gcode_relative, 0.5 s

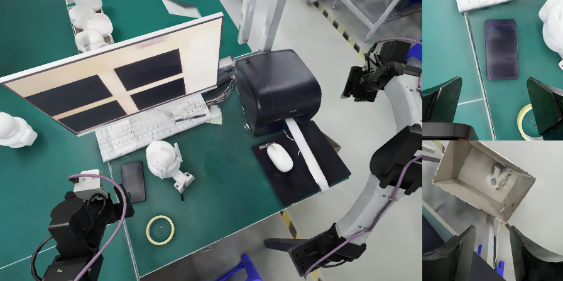R 408 -644 109, 40 -32 -86, -62 -78 0, 44. L 376 223 143, 77 -19 -61, -24 -97 1, 86. Camera 172 9 806, 36 -16 -92, -39 -92 1

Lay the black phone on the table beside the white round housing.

T1 G91 G1 X0.0 Y0.0 Z0.0 A0.0 B0.0 C0.0 S44.4
T2 G91 G1 X-0.4 Y0.0 Z-1.2 A0.0 B0.0 C-0.2 S87.0
